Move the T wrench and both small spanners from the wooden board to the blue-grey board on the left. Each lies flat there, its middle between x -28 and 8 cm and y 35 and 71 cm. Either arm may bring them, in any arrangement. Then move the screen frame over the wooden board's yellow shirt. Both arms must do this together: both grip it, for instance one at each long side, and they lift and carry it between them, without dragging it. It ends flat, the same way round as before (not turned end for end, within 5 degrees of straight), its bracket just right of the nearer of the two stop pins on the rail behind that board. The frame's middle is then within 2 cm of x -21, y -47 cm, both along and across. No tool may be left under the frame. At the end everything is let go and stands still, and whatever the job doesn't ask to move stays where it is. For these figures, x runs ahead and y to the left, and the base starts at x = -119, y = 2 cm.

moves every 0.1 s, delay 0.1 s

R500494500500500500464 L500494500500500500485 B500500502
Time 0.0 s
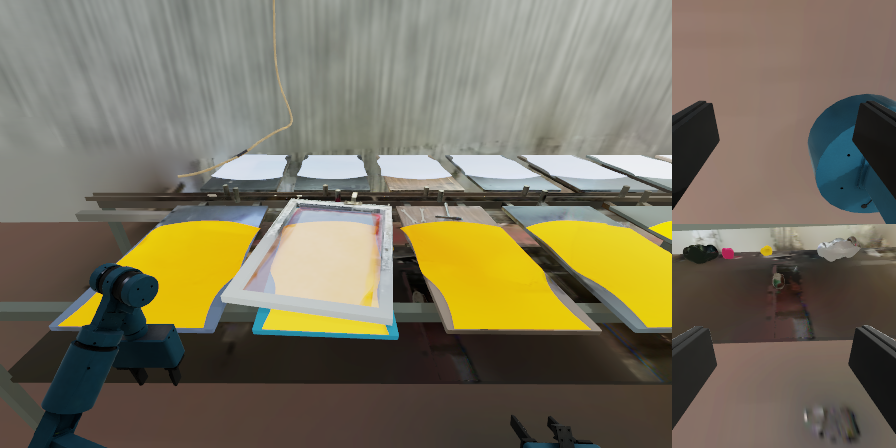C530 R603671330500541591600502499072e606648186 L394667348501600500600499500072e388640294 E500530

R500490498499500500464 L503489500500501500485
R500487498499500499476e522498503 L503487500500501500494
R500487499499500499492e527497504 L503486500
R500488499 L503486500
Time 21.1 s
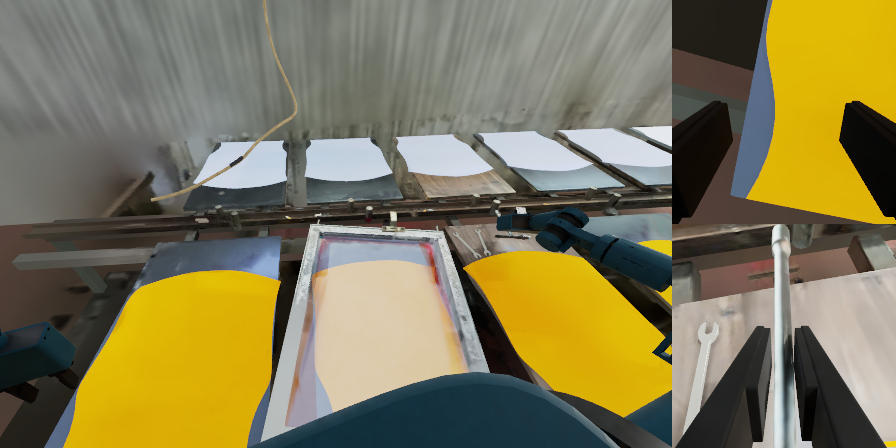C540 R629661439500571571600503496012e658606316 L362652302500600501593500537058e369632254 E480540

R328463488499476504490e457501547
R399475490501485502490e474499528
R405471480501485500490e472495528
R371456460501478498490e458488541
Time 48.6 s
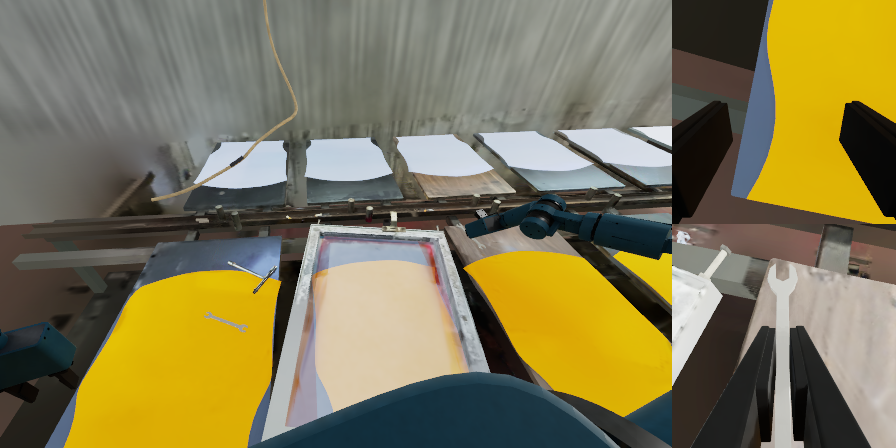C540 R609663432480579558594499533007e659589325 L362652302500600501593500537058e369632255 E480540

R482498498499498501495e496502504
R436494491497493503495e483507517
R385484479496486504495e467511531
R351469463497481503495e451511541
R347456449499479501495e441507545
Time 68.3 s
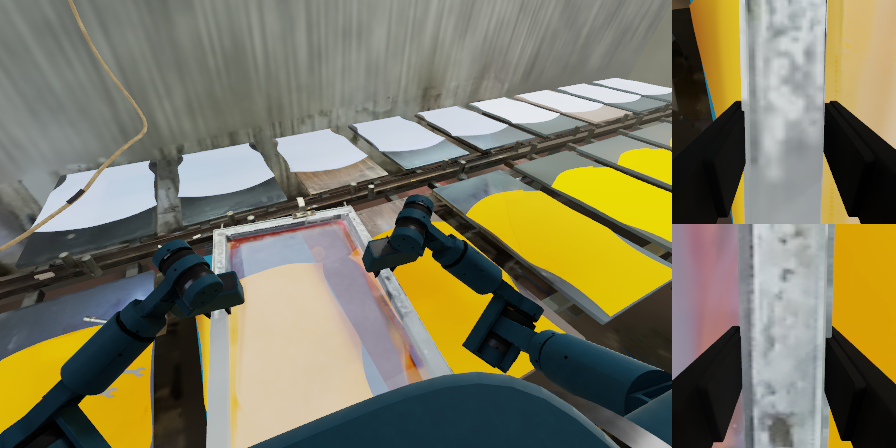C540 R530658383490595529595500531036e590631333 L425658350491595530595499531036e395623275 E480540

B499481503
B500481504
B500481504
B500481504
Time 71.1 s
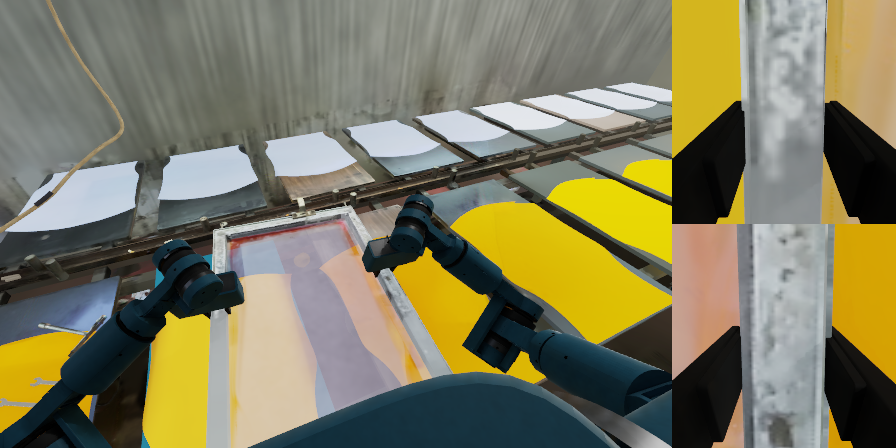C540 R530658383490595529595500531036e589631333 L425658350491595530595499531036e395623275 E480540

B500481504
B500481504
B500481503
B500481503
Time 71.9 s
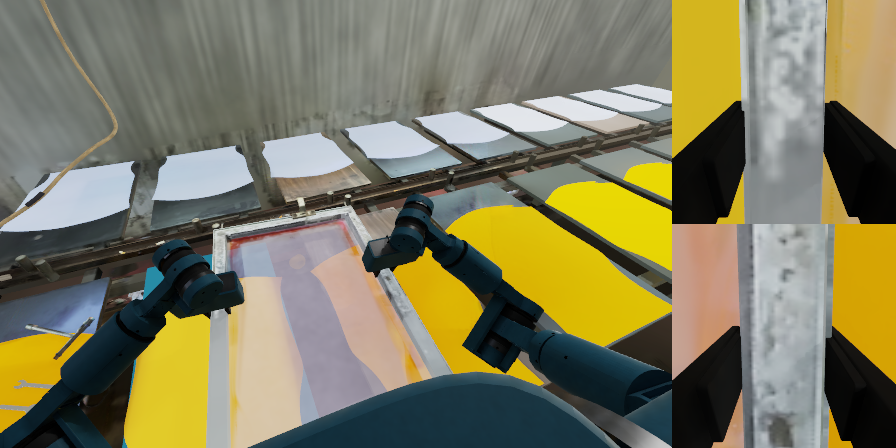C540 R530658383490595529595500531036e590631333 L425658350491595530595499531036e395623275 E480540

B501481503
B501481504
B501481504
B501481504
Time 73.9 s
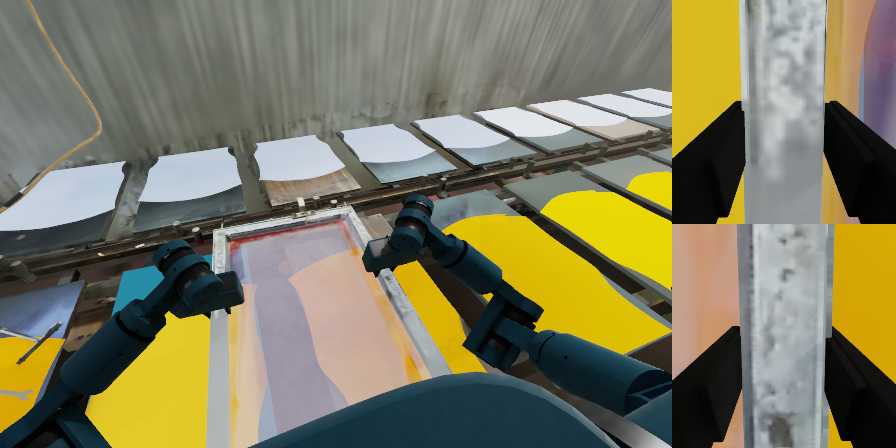C540 R530658383490595529595500531036e590631333 L425658350491595530595499531036e395623275 E480540

B502481503
B502481503
B502481503
B502481504
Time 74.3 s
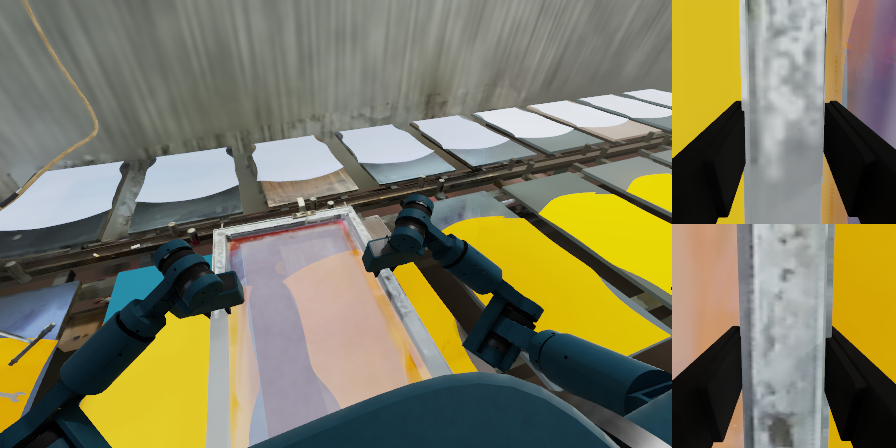C540 R530658383490595529595500531036e589631333 L425658350491595530595499531036e395623275 E480540

B502481504
B502481504
B502481503
B502481503
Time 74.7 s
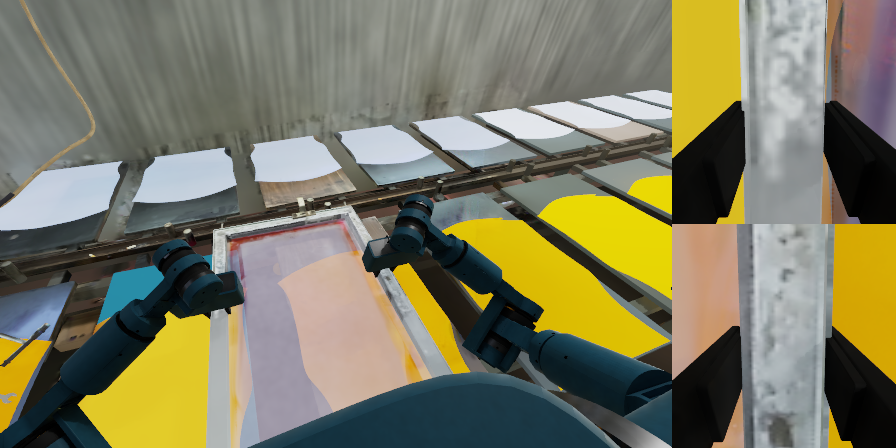C540 R530658383490595529595500531036e589631333 L425658350491595530595499531036e395623275 E480540

B501481503
B502481504
B502481504
B502481504
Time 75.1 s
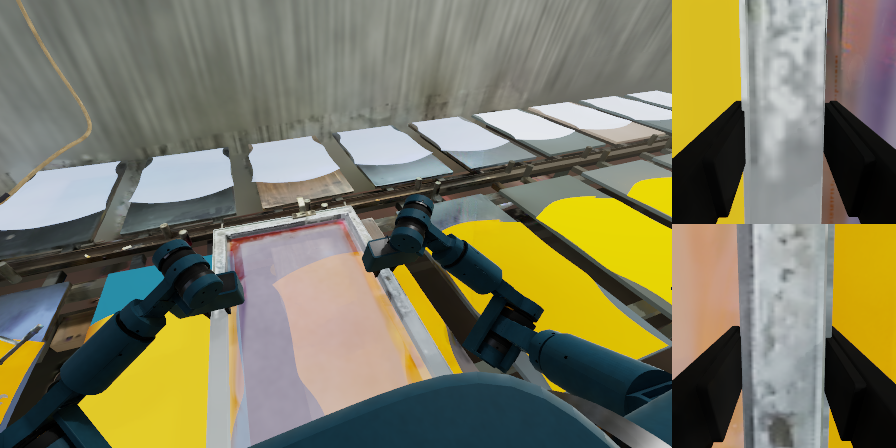C540 R530658383490595529595500531036e589631333 L425658350491595530595499531036e395623275 E480540

B502481504
B502482503
B502482503
B502482503
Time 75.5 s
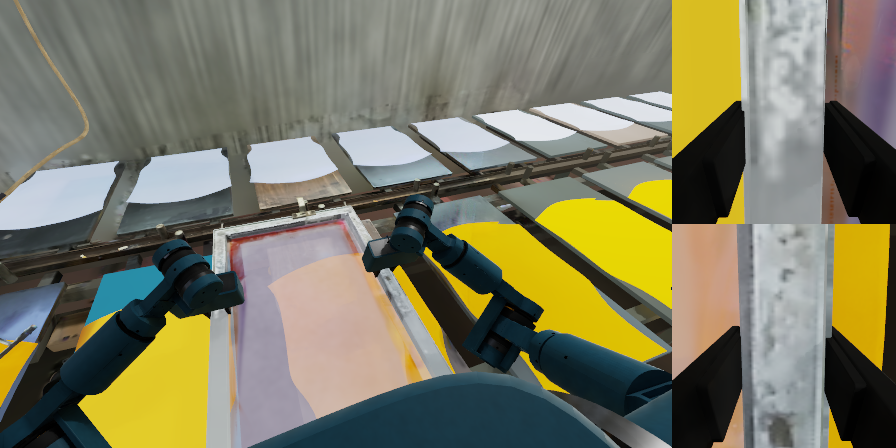C540 R530658383490595529595500531036e589631333 L425658350491595530595499531036e395623275 E480540

B502481504
B502481504
B502481504
B502481504
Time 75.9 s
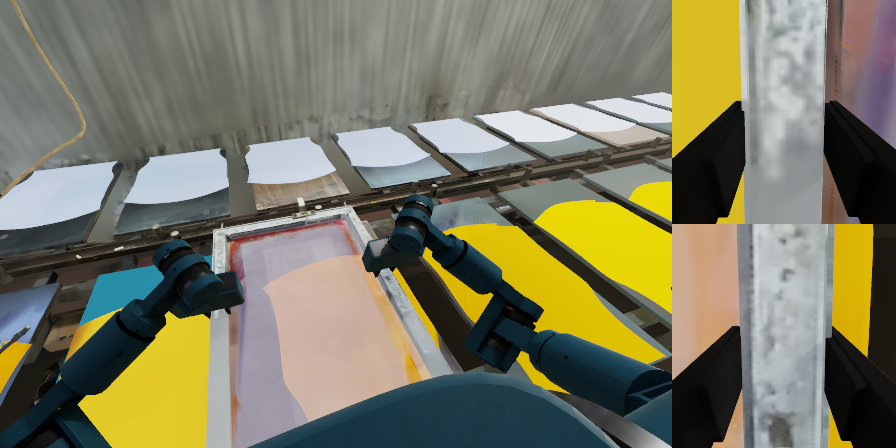C540 R530658383490595529595500531036e589631333 L425658350491595530595499531036e395623275 E480540

B502481504
B502481503
B502481503
B501481503
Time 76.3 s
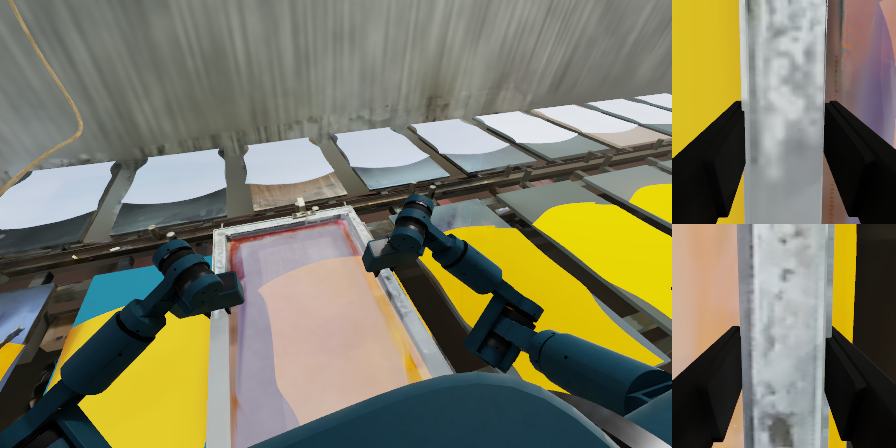C540 R530658383490595529595500531036e589631333 L425658350491595530595499531036e395623275 E480540

B501481504
B502481504
B502481504
B502481503
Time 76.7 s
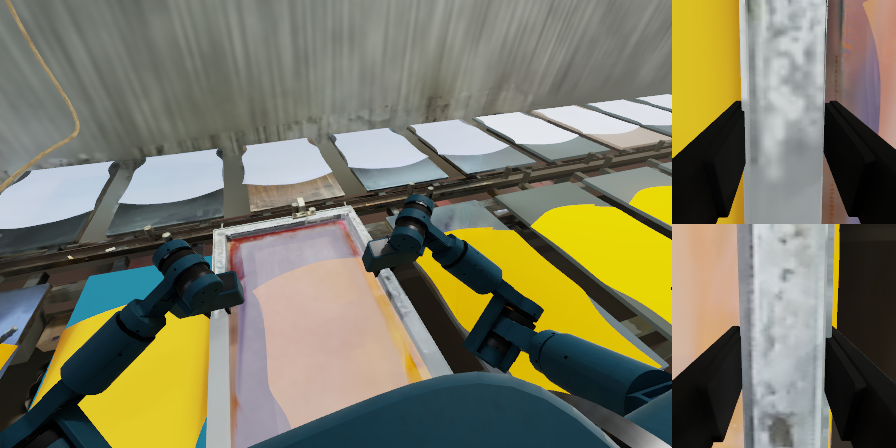C540 R530658383490595529595500531036e589631333 L425658350491595530595499531036e395623275 E480540

B502486502
B501491501
hold
hold
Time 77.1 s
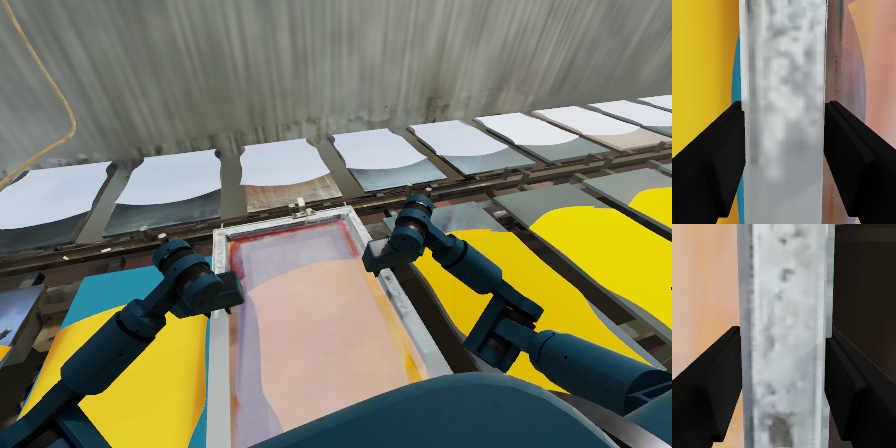C540 R530658383490595529595500531036e590631333 L425658350491595530595499531036e395623275 E480540

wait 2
R505501502 L505500503
R511502505 L510501506
R513502507 L512502507
R512502507 L512502507
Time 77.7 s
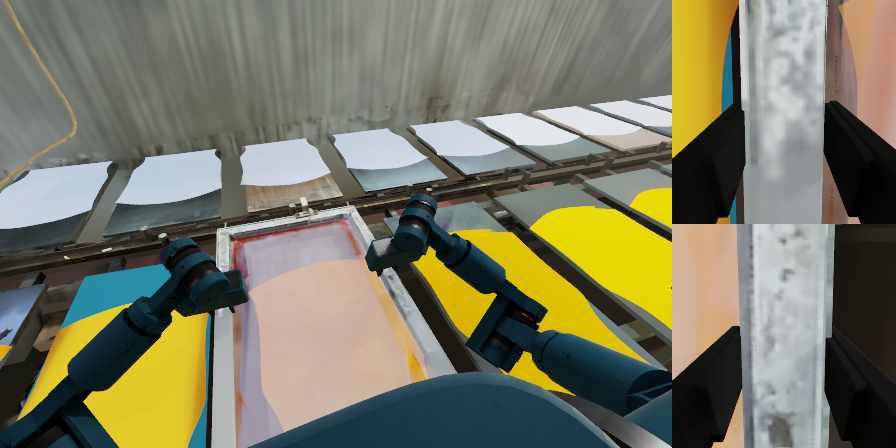C540 R533658385490595529595500530036e592631333 L428659351491595530595499530036e397622276 E480540

R507501504 L508501504
R508501504 L508501504
R511502506 L510501506e504492506
R512502507 L512501506e504491507
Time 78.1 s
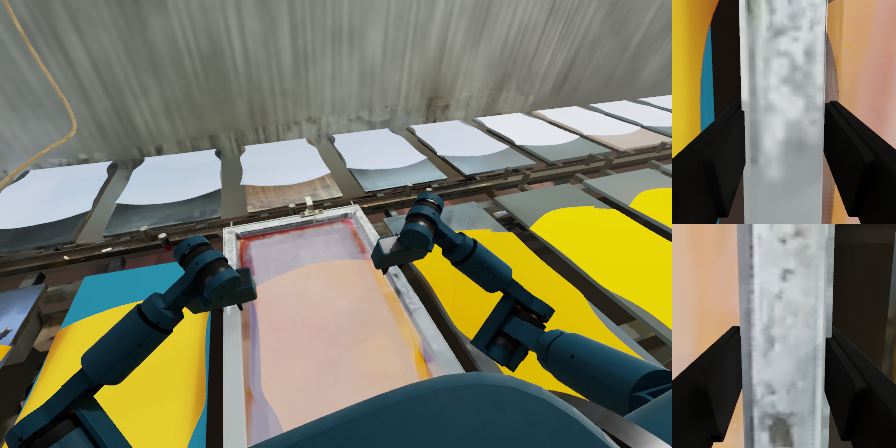C540 R537659387491595529595500530036e595631333 L432660354491595530595499530036e400621277 E480540

R512502507 L512501507
R507501504 L507501504
R504506502 L503506502
R504511502 L503511502
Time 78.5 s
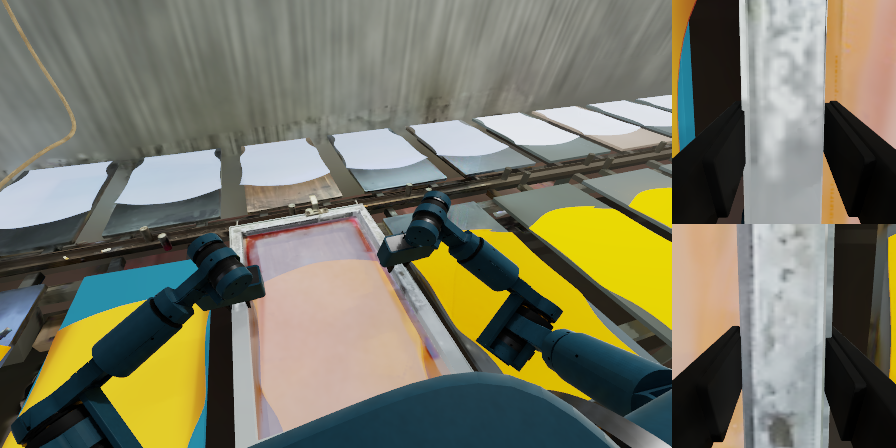C540 R541660389490595530595500530036e599631332 L436661356491595530595499530036e402619279 E480540

R504513501 L504512501
R504513501 L504513501
R505512502 L504513502
R505513502 L504513502
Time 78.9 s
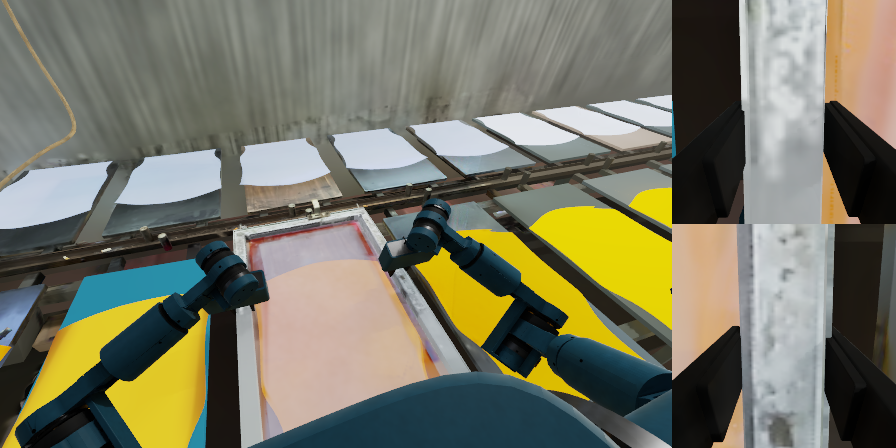C540 R542666390490595530595500530036e601633330 L438667357491595530595499530036e403620278 E480540

R503508501 L503508501
R501508500 L501508499
R500511500 L500511500
R500508499 L500508500
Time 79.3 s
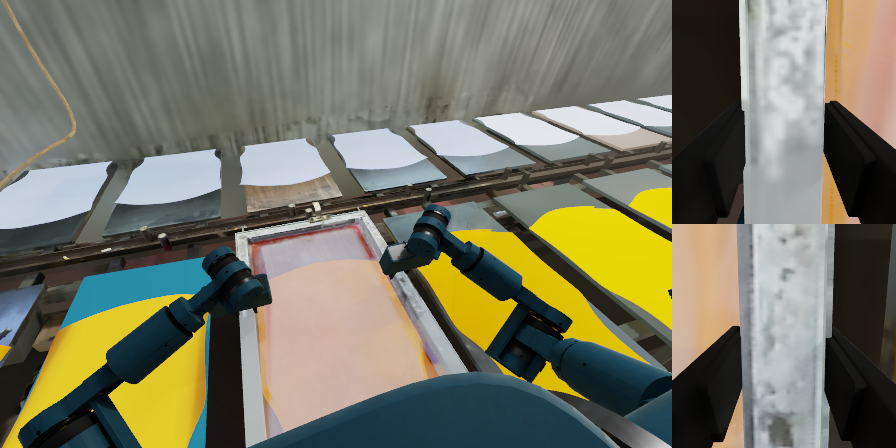C540 R543671391490595530595500530036e602634328 L438671358491595530595499530036e404621277 E480540

R501504499 L500504499
R500503500 L500502500
R500503500 L500502500
R500501500500499500521 L500502500500500500520
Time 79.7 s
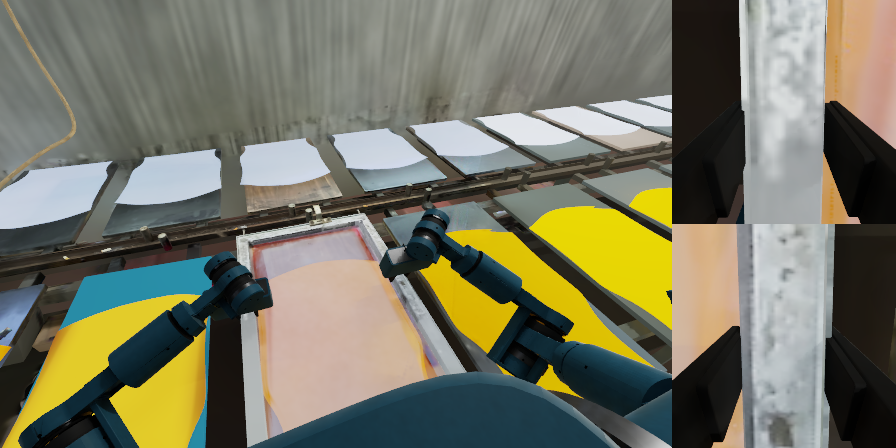C540 R543672391490595529595500530036e603634327 L438672357491595530595499530036e404622277 E480540

R500500500499499500521 L500501500500500500520
R501500500500498499516 L500500499499501501516
hold
hold
